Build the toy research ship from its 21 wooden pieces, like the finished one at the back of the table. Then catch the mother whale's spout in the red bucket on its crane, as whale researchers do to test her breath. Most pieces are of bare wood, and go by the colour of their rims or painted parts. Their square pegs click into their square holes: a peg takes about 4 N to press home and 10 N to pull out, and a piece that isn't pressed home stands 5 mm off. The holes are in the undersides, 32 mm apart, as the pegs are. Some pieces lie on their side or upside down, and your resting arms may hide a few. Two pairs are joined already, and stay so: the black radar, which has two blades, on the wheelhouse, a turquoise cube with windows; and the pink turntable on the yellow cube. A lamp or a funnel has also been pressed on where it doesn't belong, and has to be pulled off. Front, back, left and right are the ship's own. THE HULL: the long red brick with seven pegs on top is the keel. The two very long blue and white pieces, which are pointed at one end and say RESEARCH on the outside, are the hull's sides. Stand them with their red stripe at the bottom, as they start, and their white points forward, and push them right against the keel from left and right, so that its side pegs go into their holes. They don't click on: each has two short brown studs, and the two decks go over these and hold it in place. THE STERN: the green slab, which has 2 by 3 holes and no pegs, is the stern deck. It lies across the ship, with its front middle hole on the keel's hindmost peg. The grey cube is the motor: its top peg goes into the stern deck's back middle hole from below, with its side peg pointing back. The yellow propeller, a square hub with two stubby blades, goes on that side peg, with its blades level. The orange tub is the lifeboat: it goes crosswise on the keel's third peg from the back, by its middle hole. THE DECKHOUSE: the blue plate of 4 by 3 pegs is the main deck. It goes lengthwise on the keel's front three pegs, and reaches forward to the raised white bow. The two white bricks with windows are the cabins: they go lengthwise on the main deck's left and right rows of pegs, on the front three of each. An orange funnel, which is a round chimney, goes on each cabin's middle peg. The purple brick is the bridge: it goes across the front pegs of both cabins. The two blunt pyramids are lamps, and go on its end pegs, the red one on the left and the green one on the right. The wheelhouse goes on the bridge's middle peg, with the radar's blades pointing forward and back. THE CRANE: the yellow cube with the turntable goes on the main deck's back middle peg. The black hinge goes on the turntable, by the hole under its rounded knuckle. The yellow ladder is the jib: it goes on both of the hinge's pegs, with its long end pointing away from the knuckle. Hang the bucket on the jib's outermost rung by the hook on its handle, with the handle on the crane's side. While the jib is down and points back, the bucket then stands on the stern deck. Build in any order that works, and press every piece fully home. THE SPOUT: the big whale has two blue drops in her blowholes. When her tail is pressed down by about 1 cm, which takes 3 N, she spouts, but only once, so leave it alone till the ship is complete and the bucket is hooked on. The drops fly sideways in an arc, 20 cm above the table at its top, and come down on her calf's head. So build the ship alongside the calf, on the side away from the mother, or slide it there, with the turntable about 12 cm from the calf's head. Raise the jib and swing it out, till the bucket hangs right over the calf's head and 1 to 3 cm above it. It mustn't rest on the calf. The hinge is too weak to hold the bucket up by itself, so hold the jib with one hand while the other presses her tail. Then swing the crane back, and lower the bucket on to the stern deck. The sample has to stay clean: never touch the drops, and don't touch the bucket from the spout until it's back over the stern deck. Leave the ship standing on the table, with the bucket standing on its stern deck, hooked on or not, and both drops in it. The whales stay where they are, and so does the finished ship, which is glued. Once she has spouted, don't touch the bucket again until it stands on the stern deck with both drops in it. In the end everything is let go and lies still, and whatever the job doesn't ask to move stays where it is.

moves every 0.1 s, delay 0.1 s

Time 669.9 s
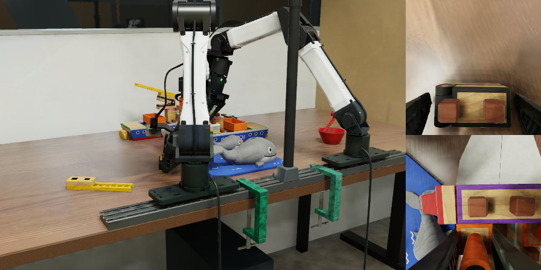C514 R505568582472595486453499588031 L476588527452587496492500600087

R512533495497501491490
R513536495496501490490
R515540494496501489490
R516543493496501488490
R518546493495501487490
R519548493495501486490
R521551492495501485490
R522554491494501484490
R524557490494501483490
R526560490493501482490
R500500500500500500490
R500500500
R502505499
R502505499
R504508499499500497490
R506510500499501496490
R506513500499501495490
R506513501499501496490
R505512503499501496490
R505512504500501496490
R504512506500501496490
R504511507501502497490
R504512507501502497490
